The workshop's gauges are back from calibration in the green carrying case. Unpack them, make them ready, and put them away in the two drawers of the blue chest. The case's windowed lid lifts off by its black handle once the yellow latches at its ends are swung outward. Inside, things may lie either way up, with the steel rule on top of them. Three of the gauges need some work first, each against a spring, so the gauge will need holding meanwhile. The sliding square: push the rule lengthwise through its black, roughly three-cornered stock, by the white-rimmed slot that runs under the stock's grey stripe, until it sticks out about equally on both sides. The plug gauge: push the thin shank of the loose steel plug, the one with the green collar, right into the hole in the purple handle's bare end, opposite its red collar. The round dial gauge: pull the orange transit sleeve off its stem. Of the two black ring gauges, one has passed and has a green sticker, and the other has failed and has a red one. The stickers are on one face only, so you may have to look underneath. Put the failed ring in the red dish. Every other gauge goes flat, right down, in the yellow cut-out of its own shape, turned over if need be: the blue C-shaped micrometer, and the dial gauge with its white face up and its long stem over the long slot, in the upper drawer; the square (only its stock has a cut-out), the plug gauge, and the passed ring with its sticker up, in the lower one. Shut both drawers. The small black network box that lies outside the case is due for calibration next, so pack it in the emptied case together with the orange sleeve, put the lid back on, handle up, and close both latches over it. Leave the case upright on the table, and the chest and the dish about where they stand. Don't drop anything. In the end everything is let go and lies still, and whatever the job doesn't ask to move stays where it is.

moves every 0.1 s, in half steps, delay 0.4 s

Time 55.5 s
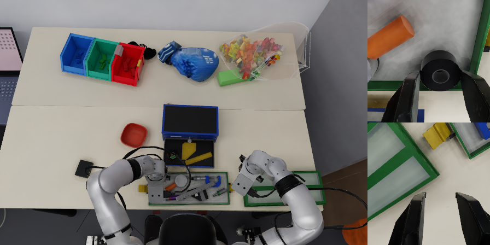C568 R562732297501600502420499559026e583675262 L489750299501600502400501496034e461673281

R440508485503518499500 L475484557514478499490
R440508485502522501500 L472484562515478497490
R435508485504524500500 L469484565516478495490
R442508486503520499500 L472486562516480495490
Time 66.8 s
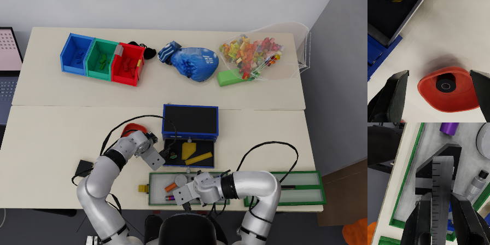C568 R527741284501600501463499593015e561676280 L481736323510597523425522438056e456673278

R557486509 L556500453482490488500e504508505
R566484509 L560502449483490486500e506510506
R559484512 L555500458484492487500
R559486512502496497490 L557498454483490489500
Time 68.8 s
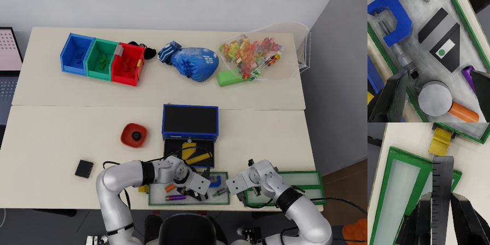C568 R565731291501600502461499592016e585671254 L519741290536592486454504411056e466677284

L516508488496498495500
L512504491
L508500493
L508500493
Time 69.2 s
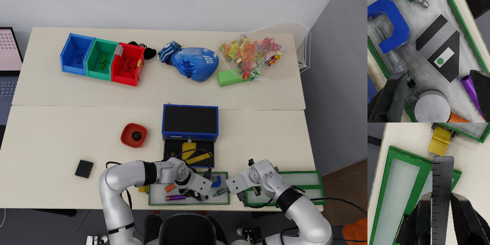C568 R565731291501600502461498592016e585671254 L521743289537591483456502410056e467679284

L508500493e497514501
L508498493
L504498497
hold
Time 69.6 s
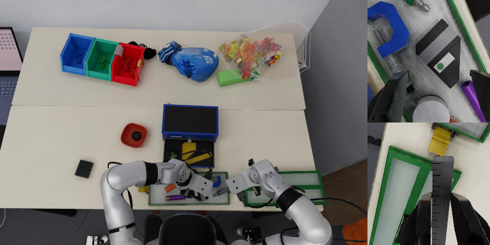C568 R565731291501600502461498592016e585671254 L522744289538591484457502410056e468680285

hold
hold
hold
hold
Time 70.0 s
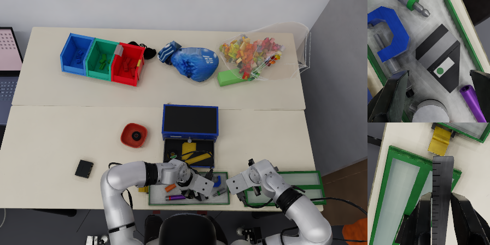C568 R565731291501600502461498592016e585671254 L522744288539591483458501409056e467681285

hold
hold
L503506499
L504512497
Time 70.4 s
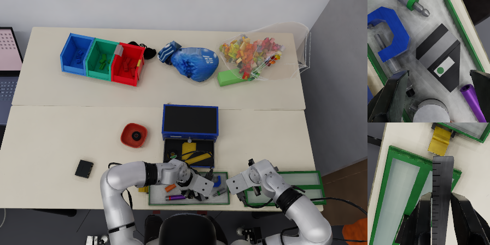C568 R565731291501600502461498592016e585671254 L522744288539591483457502410056e467682285

L506516497
L504514500
L504514500500502500500
L503516499
L505518498
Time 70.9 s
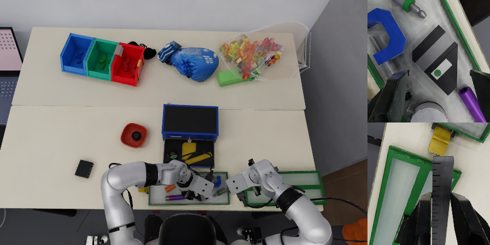C568 R565731291501600502461498592016e585671254 L523745287539590482456501410056e468682285

L504518497
L505518498
L505518498
L505518498
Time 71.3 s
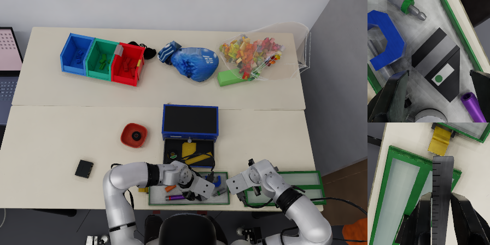C568 R565731291501600502461498592016e585671254 L524747287539590481456501410056e468684285

L505518498
L505518498
L500500500
L500500500500500500500
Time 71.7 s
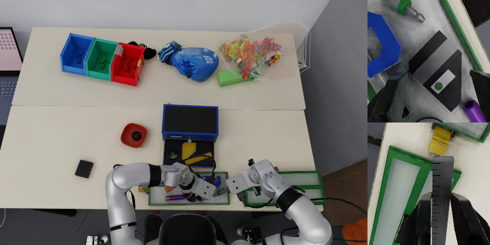C568 R565731291501600502461498592016e585671254 L525750286539590481456501410056e470686286

hold
L504500497
L504500497
hold
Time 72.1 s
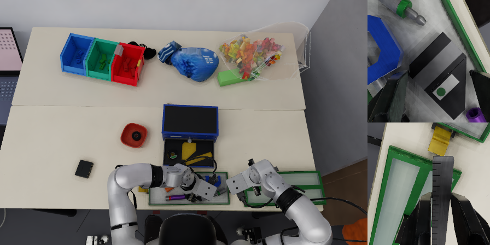C568 R565731291501600502461498592016e585671254 L526751286540590482456502410056e471687286

hold
L500496500
L497494501
L494484503
L490476506
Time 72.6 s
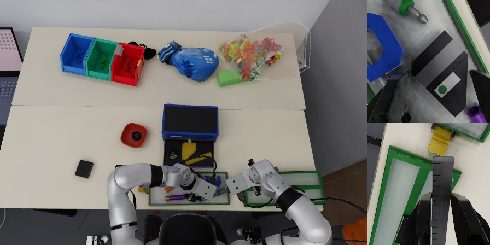C568 R565731291501600502461498592016e585671254 L526751286540590482456502410056e470686286

L494482503
L496492500
hold
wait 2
L501500498
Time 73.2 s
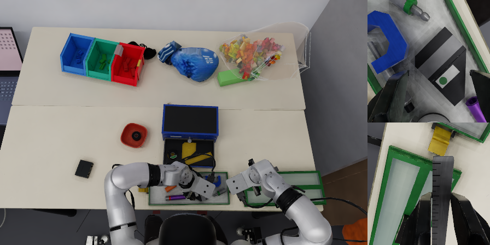C568 R565731291501600502461498592016e585671254 L525748287540590483456503410056e469685285

L502502497
L503506495499502502500
L505508491
L503508495
L499508497
L498506499
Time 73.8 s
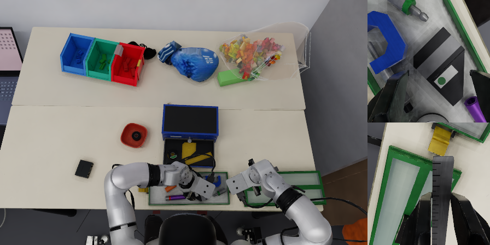C568 R565731291501600502461498592016e585671254 L525748287540590482455502411056e469685285

L498508499
L498508499
L501510498
L500510500
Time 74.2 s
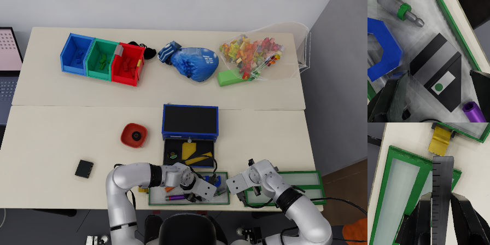C568 R565731291501600502461498592016e585671254 L525749286539590481454502411056e470685286

L500512500
L499512502
L500512500
L502512501
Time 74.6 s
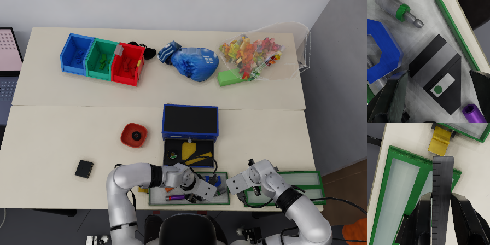C568 R565731291501600502461498592016e585671254 L526749285539590481454501411056e470686286

L503516499
L501518498
L500500500500500500500
L500500500
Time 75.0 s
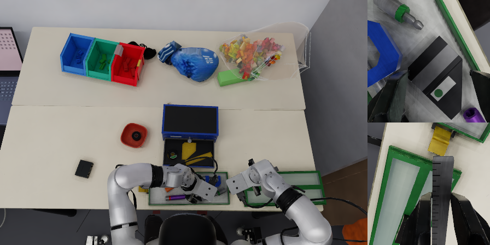C568 R565731291501600502461498592016e585671254 L526750285540590481454501411056e471687286

hold
hold
hold
L499498502
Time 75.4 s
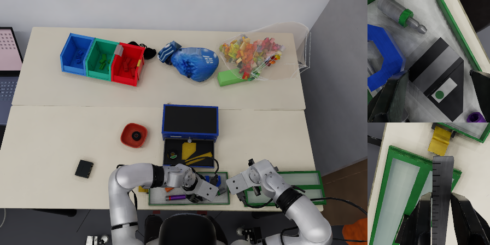C568 R565731291501600502461498592016e585671254 L527750285541589481454502411056e471687286

L496494503
L494486503
L489478508
L491482504
L496490500
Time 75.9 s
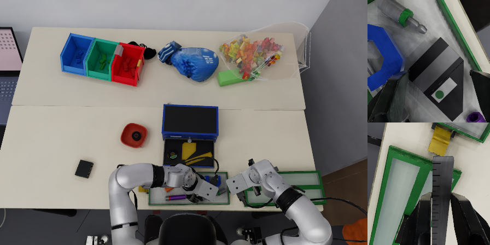C568 R565731291501600502461498592016e585671254 L527750285540590481454502411056e471687286

hold
hold
hold
hold
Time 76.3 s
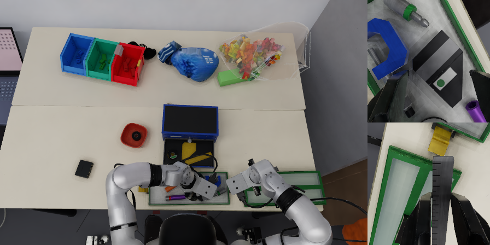C568 R565731291501600502461498592016e585671254 L526748286540590482454502411056e470685286

hold
hold
L500504500
L500506500
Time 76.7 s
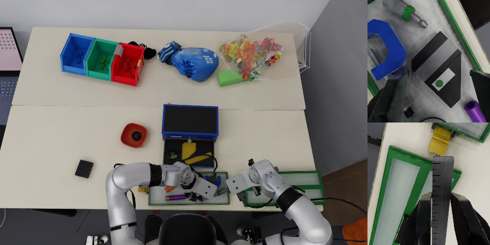C568 R565731291501600502461498592016e585671254 L526747286540590482454502411056e470685286

L500510500501500503500
L498516499
L497516501
L494512503
L498508503
L499508502
L499510502
L500512500
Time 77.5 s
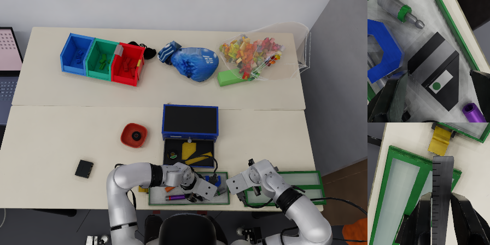C568 R565731291501600502461498592016e585671254 L526749286539590480454501411056e470686286

L502510501
L503510499
L503510499
L503510499
L503514499
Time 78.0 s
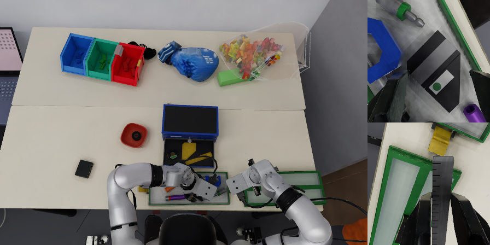C568 R565731291501600502461498592016e585671254 L526750285539590481454501411056e471686286

L503518499
L500500500500500500500
L500500500
hold
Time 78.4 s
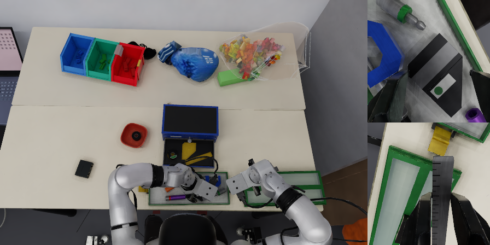C568 R565731291501600502461498592016e585671254 L527750286540590481454502411056e471687286

hold
hold
hold
L498498499
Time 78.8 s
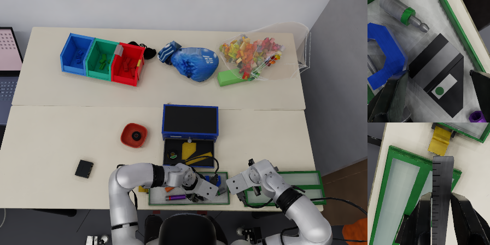C568 R565731291501600502461498592016e585671254 L527750286540590482454502411056e472687286

L496494500
L492486502
L490478506
L495482504
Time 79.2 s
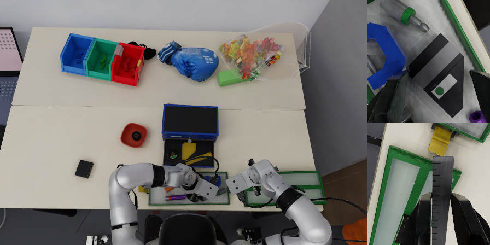C568 R565731291501600502461498592016e585671254 L527750286540590482454502411056e471687286

L500488500
L501494498
L501496498
L502496501
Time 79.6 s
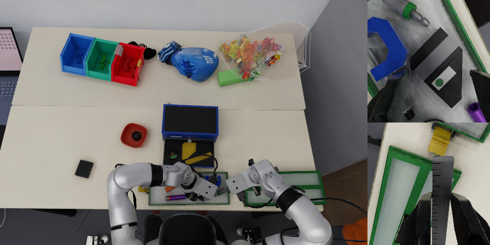C568 R565731291501600502461498592016e585671254 L526748287539590482455502411056e471685286

L502496501
hold
hold
hold
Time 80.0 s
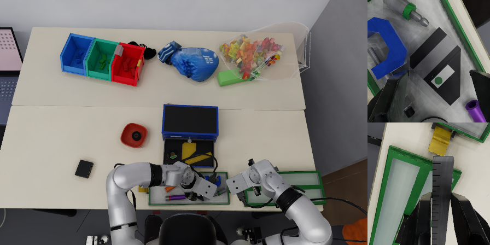C568 R565731291501600502461498592016e585671254 L526748287540590482455502411056e470685286

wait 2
L501502498
L501506498
L502510497
L501516494500500504500
L500514496
L497512498
L496508503
L497510501
L498510499
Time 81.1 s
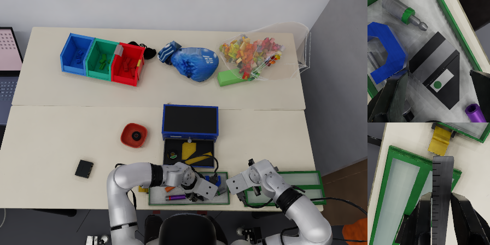C568 R565731291501600502461498592016e585671254 L527748285539590481453502412056e471685286

L499512497
L501512498
L499514497
L500514500
